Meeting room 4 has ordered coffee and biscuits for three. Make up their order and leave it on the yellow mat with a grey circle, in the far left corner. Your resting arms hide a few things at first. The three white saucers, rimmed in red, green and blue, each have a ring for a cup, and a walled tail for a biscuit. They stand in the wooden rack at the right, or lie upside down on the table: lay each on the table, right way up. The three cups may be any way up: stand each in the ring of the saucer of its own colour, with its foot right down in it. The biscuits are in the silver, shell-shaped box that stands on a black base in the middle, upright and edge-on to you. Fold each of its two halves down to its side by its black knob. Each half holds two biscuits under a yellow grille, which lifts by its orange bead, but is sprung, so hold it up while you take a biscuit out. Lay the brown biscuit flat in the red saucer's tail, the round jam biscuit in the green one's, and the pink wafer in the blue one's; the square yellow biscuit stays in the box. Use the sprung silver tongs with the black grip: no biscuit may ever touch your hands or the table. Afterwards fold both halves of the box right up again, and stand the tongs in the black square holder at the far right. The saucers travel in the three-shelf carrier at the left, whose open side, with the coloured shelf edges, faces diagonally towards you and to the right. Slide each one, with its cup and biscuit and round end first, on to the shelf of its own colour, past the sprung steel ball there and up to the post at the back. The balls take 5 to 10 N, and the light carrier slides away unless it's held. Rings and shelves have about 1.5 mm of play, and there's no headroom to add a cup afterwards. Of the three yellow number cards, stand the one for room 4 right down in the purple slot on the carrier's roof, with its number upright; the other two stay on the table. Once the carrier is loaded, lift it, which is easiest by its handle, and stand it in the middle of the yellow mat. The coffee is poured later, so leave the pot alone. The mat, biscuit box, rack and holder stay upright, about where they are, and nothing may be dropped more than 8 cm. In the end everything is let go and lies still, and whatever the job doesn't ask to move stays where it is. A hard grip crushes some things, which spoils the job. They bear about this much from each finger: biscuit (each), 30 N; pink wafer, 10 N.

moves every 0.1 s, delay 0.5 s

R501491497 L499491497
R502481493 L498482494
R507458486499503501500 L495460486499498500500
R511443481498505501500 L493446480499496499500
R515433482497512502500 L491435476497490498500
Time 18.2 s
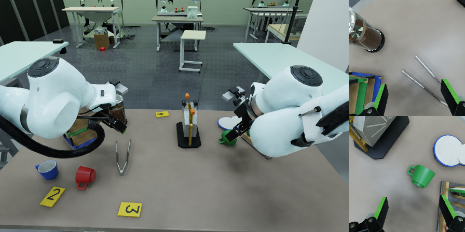C535 R560621394482585549577481561089e608510271 L451618397517585549584513447089e403510273

R517433485496517504500 L489436477496486498500
R519435490495520504500 L490437480495483498500
R519435490494522505500 L491436481495481498500
R519434490494523504500 L490437480495481498500
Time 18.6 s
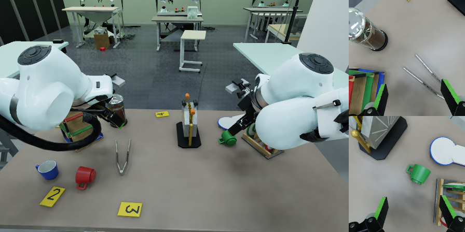C535 R563603389483585550581483556089e611512257 L449600392516585549587511452089e399512259

R518434489495522504500 L491436480495481497500
R517443491495519503500 L492446482495484497500
R515451492496516503500 L493454485496487498500
R509469496497511502500 L496471491497491499500
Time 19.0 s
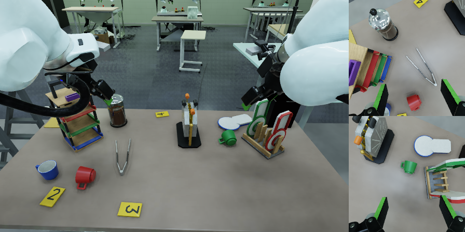C535 R570578385491587548594492533089e612516242 L445577384509588548596506471089e397517243

R505481498498506501500 L498482495498495500500
R502494499499503500500 L500494499
R501498500
hold
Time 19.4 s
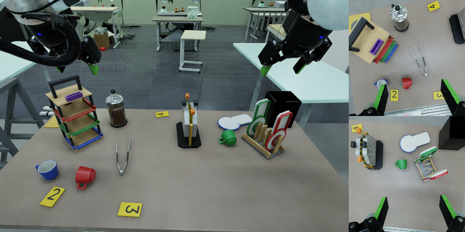C535 R578552381499590543600499504089e608518239 L441552376501590543600500496089e400519238

hold
hold
hold
hold
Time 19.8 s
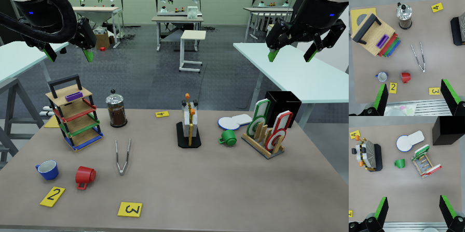C535 R578549380500591542600500500089e607517240 L441549376500591542600500499089e401519238

R504505502502498500500
R508511504504496500500
R517527508508491501500
R523538511512486502500
R529547513515483504500
R530549513516483504500
R528547514515483505500
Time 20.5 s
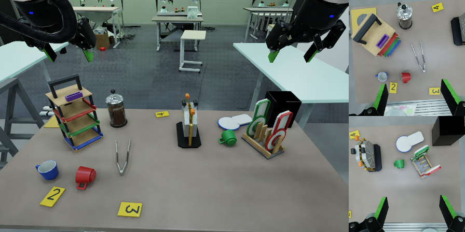C535 R581552382499589546600499504089e609519237 L441549376500591542600500499089e402519238

R527545514514483506500
R522536512511486506500
R517529510509489505500
R509517507506492503500
